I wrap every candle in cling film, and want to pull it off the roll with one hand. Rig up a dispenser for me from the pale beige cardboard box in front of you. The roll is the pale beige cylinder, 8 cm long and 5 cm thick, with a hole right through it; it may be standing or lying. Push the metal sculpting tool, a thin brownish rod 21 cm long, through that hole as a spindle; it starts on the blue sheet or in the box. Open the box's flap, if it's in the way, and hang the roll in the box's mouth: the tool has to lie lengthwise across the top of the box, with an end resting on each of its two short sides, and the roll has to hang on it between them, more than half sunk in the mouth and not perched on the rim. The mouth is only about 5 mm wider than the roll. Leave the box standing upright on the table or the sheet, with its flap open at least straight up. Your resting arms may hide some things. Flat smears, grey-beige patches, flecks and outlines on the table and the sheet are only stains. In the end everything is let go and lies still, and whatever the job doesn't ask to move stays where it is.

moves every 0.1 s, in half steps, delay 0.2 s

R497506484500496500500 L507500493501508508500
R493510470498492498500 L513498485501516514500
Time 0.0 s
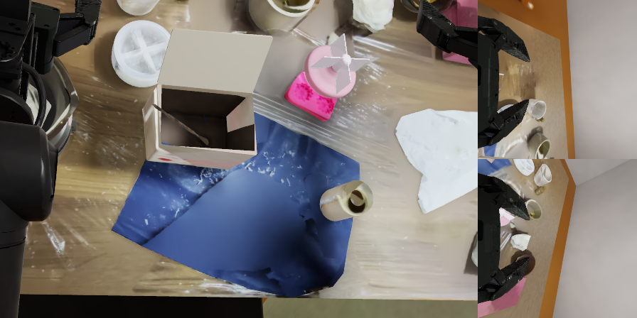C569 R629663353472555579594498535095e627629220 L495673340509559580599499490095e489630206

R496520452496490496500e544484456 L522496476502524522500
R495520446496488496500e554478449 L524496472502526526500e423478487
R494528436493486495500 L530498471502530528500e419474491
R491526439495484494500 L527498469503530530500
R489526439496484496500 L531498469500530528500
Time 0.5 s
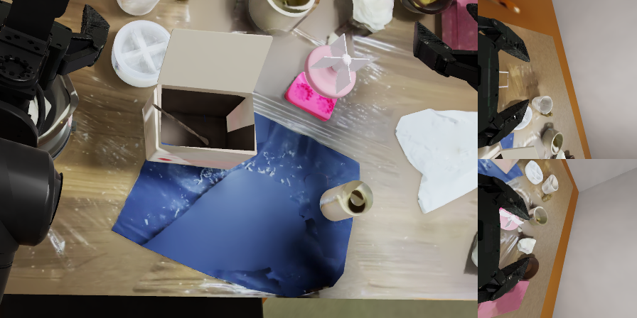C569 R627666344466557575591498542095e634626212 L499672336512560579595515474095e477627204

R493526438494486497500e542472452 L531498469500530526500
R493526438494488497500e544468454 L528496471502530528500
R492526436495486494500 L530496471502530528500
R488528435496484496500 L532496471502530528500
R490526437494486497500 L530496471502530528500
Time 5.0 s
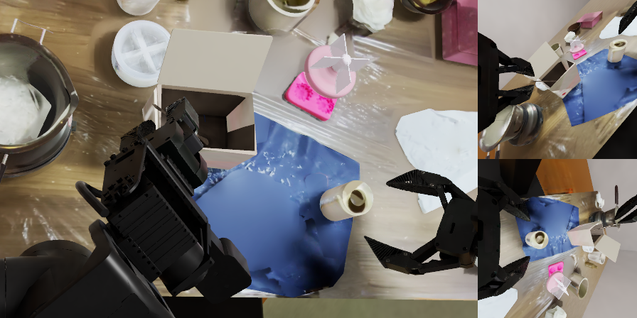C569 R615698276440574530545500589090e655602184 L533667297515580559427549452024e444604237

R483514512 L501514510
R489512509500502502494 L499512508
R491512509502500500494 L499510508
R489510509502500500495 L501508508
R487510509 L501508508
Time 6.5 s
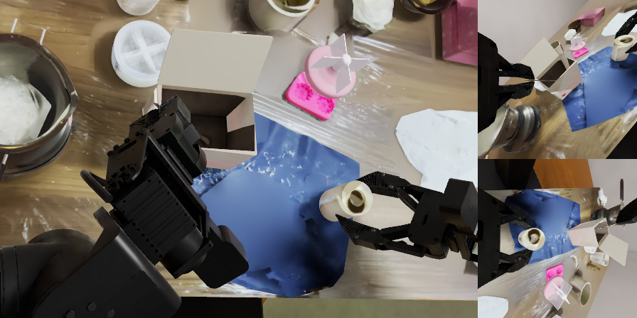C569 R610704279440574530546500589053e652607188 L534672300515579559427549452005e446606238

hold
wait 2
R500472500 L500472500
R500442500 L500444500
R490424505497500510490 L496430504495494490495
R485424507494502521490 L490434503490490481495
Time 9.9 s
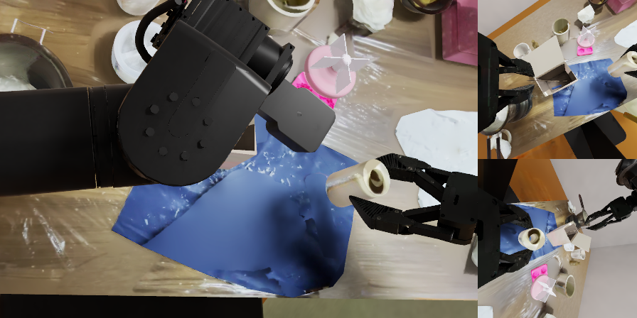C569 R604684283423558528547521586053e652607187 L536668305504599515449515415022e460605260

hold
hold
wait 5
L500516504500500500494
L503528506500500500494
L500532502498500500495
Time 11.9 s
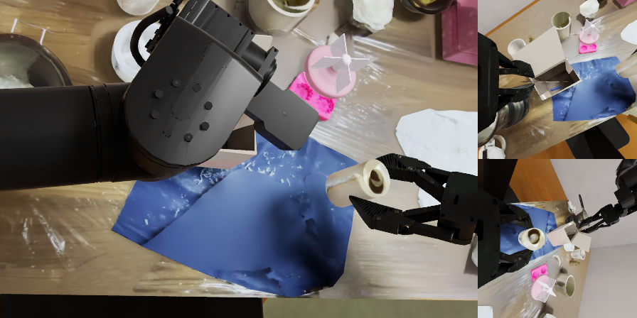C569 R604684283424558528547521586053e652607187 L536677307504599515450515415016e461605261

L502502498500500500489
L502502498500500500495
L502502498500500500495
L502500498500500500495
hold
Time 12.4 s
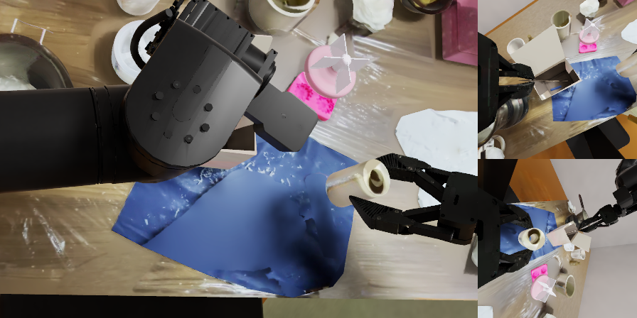C569 R604684283424558528547521586053e652607187 L536677307504599515450515415006e461605261

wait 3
L490476503
L481452508
L474432518
L474426518
L483450514
R492494505497500510490 L479458508499494492495e470466501
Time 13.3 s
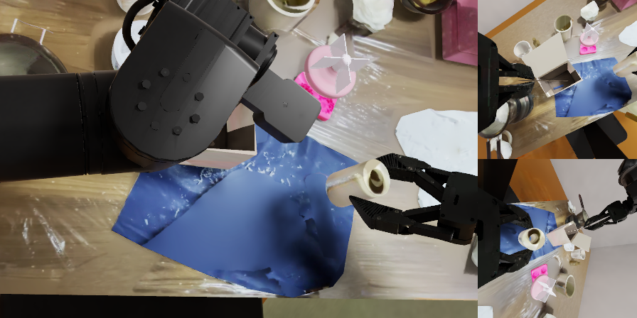C569 R604684283424558528547521586053e652607188 L533668307504599514450514415006e457601262

R485488509496502520490 L470454499495488486495e455462486
R475482516493504531490 L466460503496482480495
R469478517491506535490 L475482492494478474495
R468478521491506537490 L474498482492476473495
R468478521491506539490 L474498482492476473495
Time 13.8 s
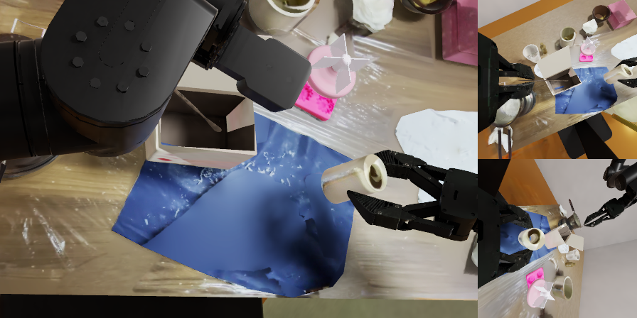C569 R600681284416546528545532584053e651610190 L528659307515598511459516410006e449595258

R468478523491506539490 L474498482492478475495
R468476523491506537490 L474498482492478475495
R466476525489504537490 L476500482492478473495
R464474525487504537490 L476500482492478475495
R462472527487504537490 L476502482492480475495
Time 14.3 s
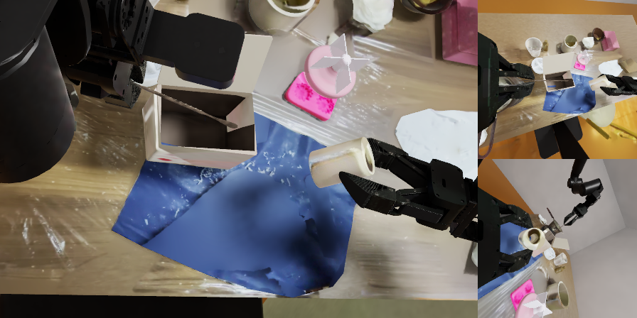C569 R593676288407521530536550578053e645616196 L524658302534594508480516403006e439594243

R460472528487504537490 L478502482492480475495
R458472530485504537490 L476506484492480477495
R456470530483504536490e485516533 L478506482494482476495
R455466532483504536490e489512533 L480506482494484476495
R458472528483500532490 L480510482494484478495
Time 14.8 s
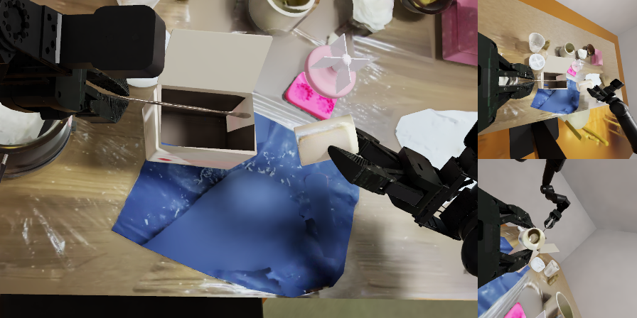C569 R583668295406491533517571568053e638623204 L520658297557582510502511401006e431586228

R474484518490500519490 L485508487497490486495
R478484518491500517490 L487508487495492490495
R479484516490502519490 L493502493497492488495
R475482516492502519490e500504518 L491504493497492488495
R479486512493500515490e508500517 L491506493497494490495
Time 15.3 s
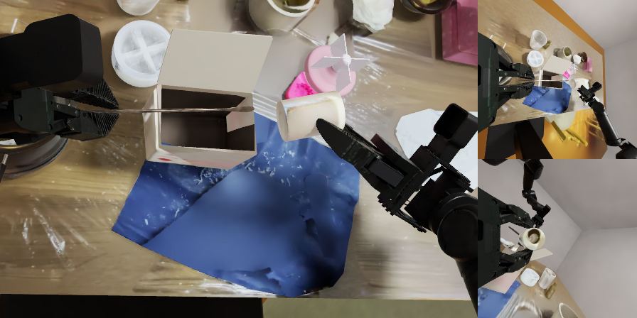C569 R576662301411475537502581559053e635625210 L518659294568572514514506401006e427577222

R488496503497498506490 L492504497499496494495
R493496507497500506490 L494502499500496496495
R491494507495500508490 L496500496500496496495
R487492507495500508490e507500511 L496500496499496494495
R489492509495500508490e509500513 L494502497497496494495
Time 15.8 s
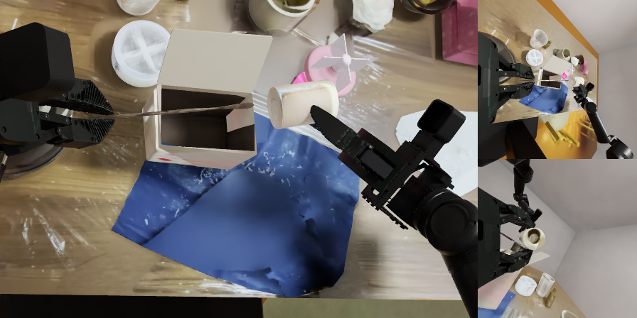C569 R573660303414468539495583556053e634626212 L517660292572567516518504402006e426574220

R490496505495498507490 L494504497497496494495
R494498505 L496502498
L496502500
hold
L498498502
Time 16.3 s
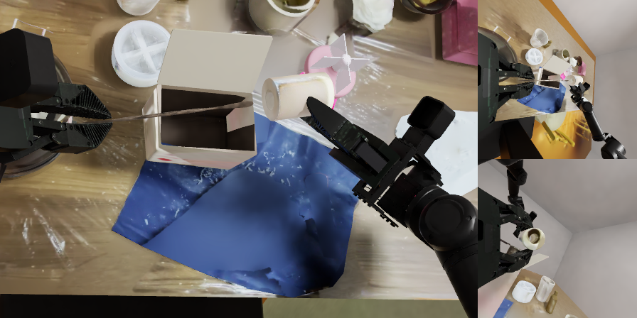C569 R570658305416464541489585552053e635626214 L517660291575564517521502402006e426572220

hold
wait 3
L516502505
L535506507500498498495
L559500511
L570498514
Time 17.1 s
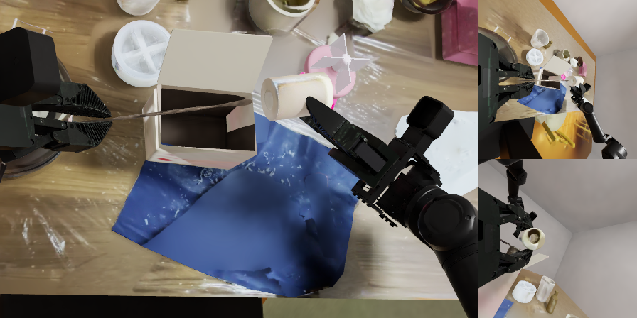C569 R570658305416464541489585552053e635626214 L518661292575564517522502402006e427575220

Re515496507 L578492517
Re517496507 L580492519
R502504498 L551492512
R502500500 L551492512
L560498515
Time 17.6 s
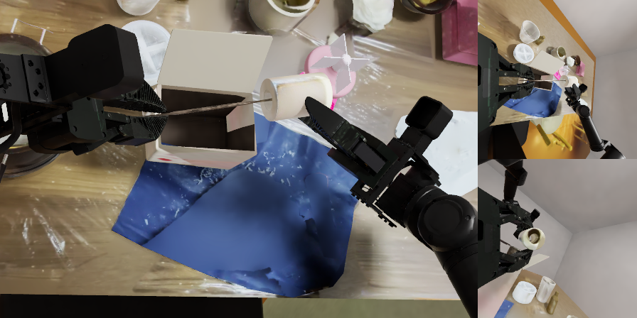C569 R570658305416464541489585552053e636626215 L534661295575564518522501402006e433591221

L553492509
L547488510
Re515496507 L551492514
Re515496507 L565484512
L558484515
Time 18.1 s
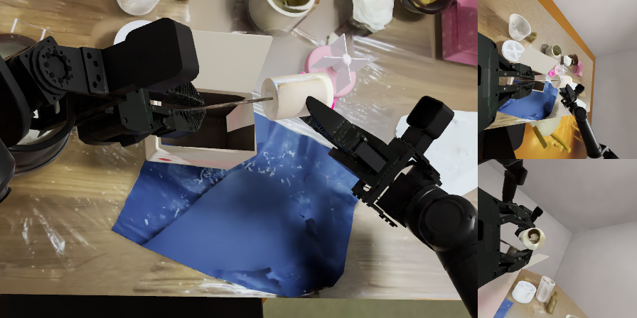C569 R570658305416464541489585552053e637626215 L545661298575564518522501403006e439601226

R500500504500500500528 L533488509
R502500504500500502528 L514492505
R502500502500500502524
R498502500500500500511 L502496502
hold
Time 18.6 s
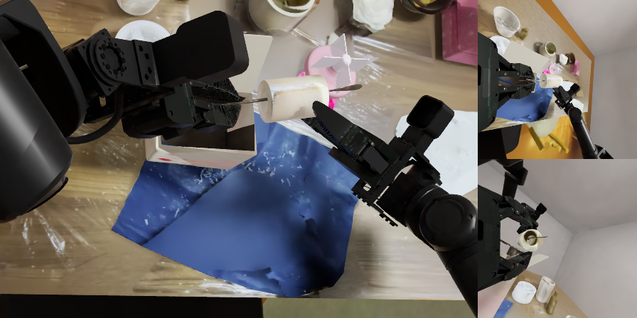C569 R570658305416464540489585552073e638625216 L554659300575564517522501402006e445607230

hold
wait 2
R521508490
R542518478 L500500500
R560528473500502498509 L476510500500506500495
R566532470498502498509 L454518500498512500495
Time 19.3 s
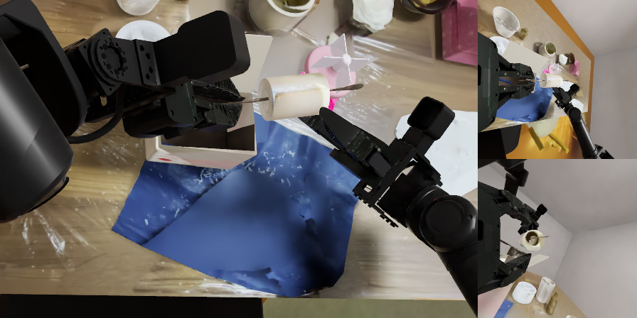C569 R571658304416463540488584552080e639625216 L554659300575563518522501402006e445607231

R558528473498502498507 L444528503496510502495
R548522478498500498509 L444528503496512502495
R540516480500500500507 L444526503496514500495
R535512485500500500505 L444526505498510502495
R527510490 L456520504498508502495
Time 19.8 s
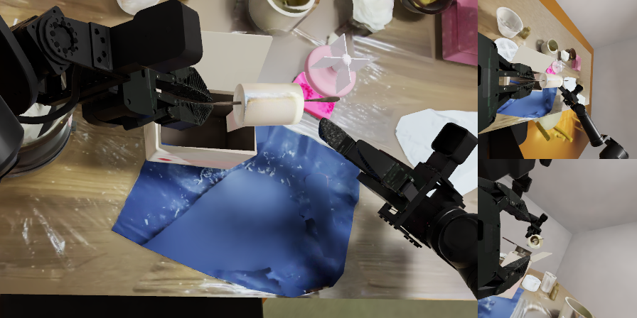C569 R584663298416463540488584552089e643623215 L546661299577563509512500401006e441602230

R520506494 L472514500498506500495
R516504495 L476512502498504500495
R512500495 L478510498498506500495
R512500495 L478510500
R512500495 L480510500500504502495
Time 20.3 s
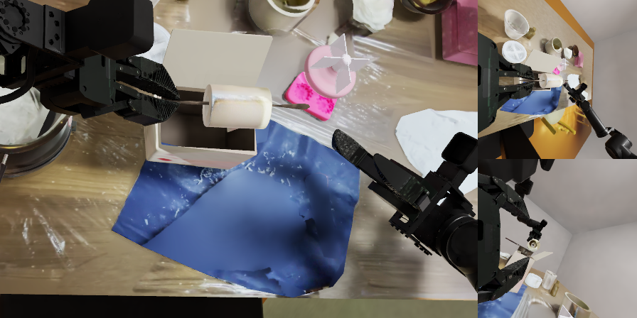C569 R590665295416463540488584552095e644622215 L536665300578563502504499400006e439600230

R512500495 L482510498
R510500495 L482508500498504500495
R510502495 L482508498
R508500497 L488506501
R506500497 L494504499
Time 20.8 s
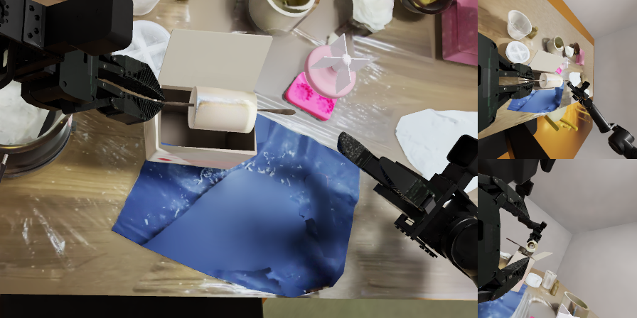C569 R592665294416463540488584552095e645622215 L532667300578563500501498400006e439599230

R504500498 L496502496
L498502496
L498502498e504506498
hold
hold
hold
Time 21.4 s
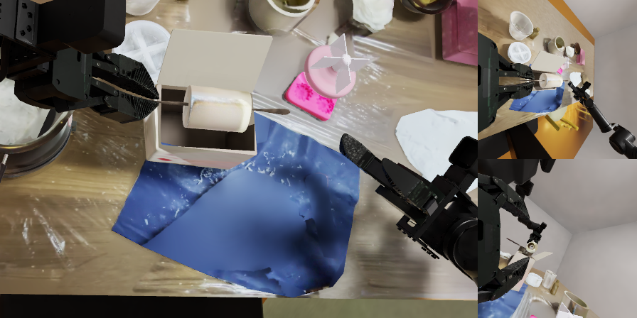C569 R593665294416464540488585552095e646622215 L531667300577563499501498400006e439599230

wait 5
L500516498500502500495
L498534498
L500540496
L500534496
L502526498
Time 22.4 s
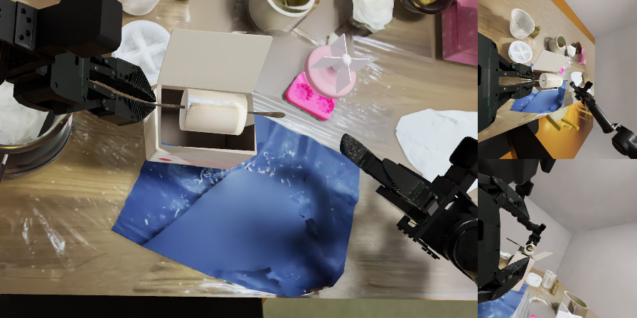C569 R593665294416464540488584552095e646622215 L531671300577563499500498400006e440601230

L502514498
L502512498
L500512500
L500516498
L502510498
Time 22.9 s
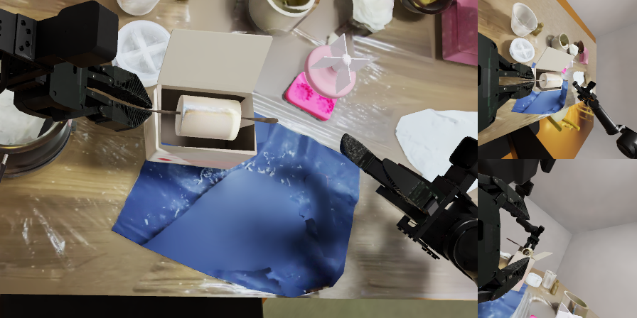C569 R593665294416464540488584552095e646622215 L531677300577563499500498400006e442603230

L502510498
L502512500
L502512500
L502506500
hold
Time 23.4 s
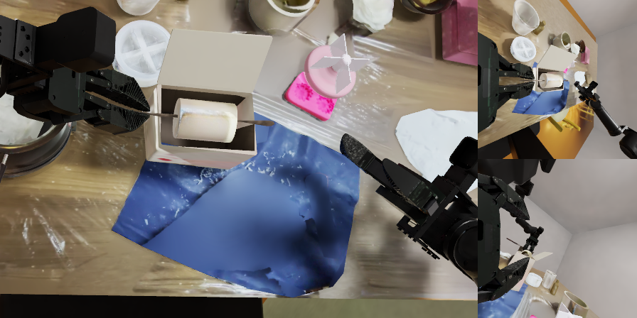C569 R593665294416464540488584552095e646622215 L530680300577563499500498400006e443605230

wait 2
L500502500500502502525
L500502500500502502525
L500500500500500500521
L498498500500500500509
hold
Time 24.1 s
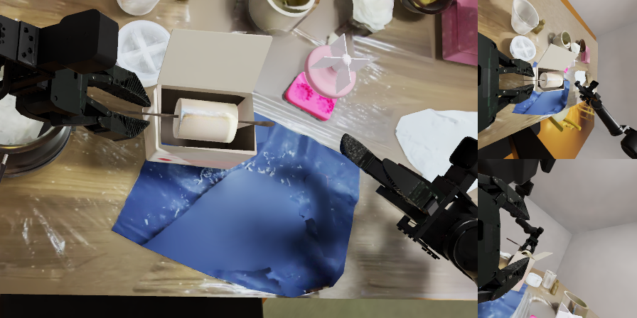C569 R593665294416464540488584552095e646622215 L531680300577564498499498400024e443605230

hold
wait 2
L490484501
L482468502
L462458503
L450456500
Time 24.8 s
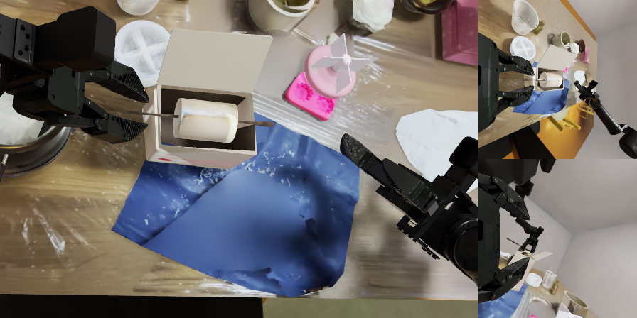C569 R593665294416464540488584552095e646622215 L530678300577563498499498400029e442604230

L446464501
L452470500
L474486498
L490496499
L502502496
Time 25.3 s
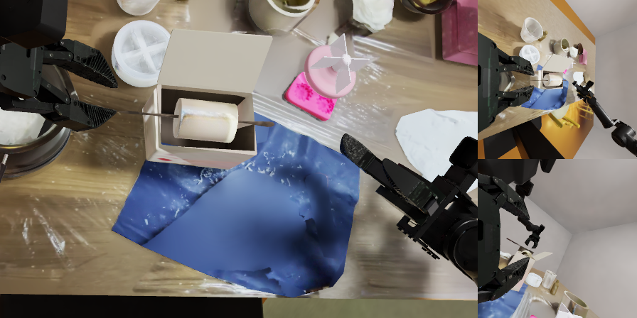C569 R593665294416464540488584552095e646622215 L519669300577564498499498400029e436596228

hold
hold
hold
hold
hold
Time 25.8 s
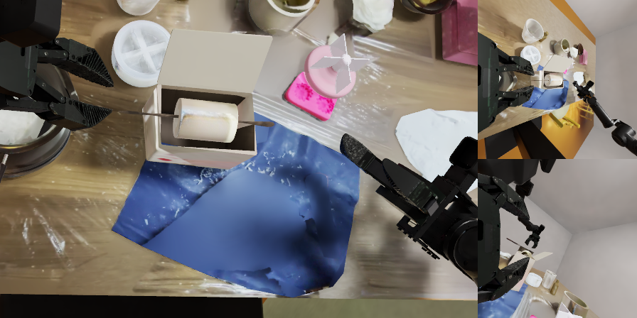C569 R593665294416464540488584552095e646622215 L518669300577564498499498400029e435595228

hold
hold
hold
hold
hold
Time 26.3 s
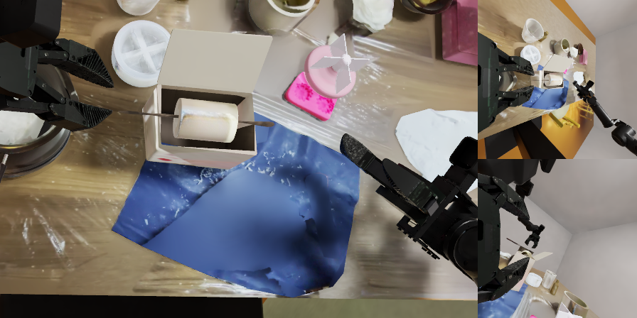C569 R593665294416464540488584552095e646622215 L518669300577564498499498400029e435595228

hold
hold
hold
hold
hold
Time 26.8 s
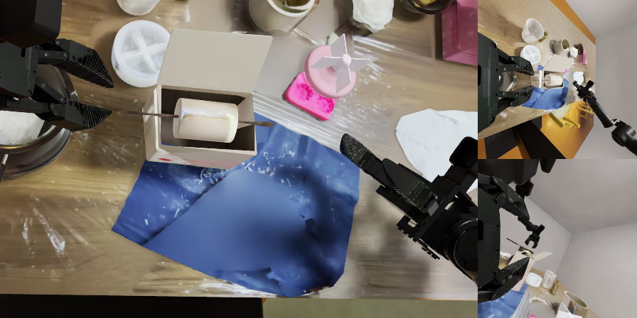C569 R593665294416464540488584552095e646622215 L518669300577564498499498400029e435595228

done
